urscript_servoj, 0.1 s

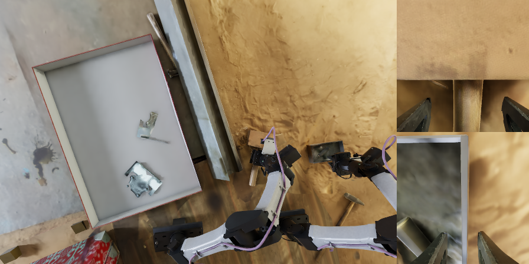R joints -52 129 70 -28 3 35, 228 -533 37, 0 -7 -100, -100 -5 1, 26. L joints -56 152 112 -45 -1 -40, 288 -180 25, 8 -6 -100, -27 -96 4, 62. Camera 475 166 904, -6 -7 -100, -9 -99 8
servoj([-0.9054, 2.2592, 1.2282, -0.4866, 0.0493, 0.6120]) # right
rq_move(180) # right
servoj([-0.9702, 2.6540, 1.9549, -0.7792, -0.0254, -0.6936]) # left
rq_move(78) # left

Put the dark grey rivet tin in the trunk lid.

servoj([-0.9042, 2.2769, 1.2087, -0.4587, 0.0475, 0.6132]) # right
rq_move(181) # right
servoj([-0.9735, 2.6679, 1.9573, -0.7532, -0.0382, -0.6952]) # left
rq_move(80) # left
